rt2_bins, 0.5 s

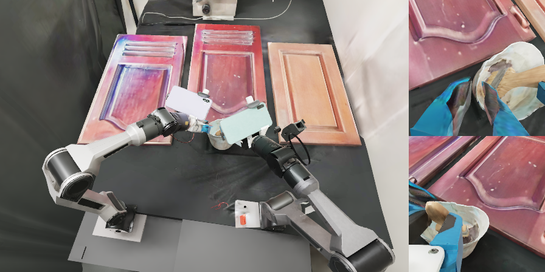R 282 -119 156, 74 34 -58, 43 -90 1, 25. L 322 -51 101, 46 -45 -77, -51 -84 19, 8. Camera -160 -35 883, 48 0 -88, -1 -100 -1

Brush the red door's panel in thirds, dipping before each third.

0 127 128 138 128 128 128 255 128 128 128 128 128 128 243
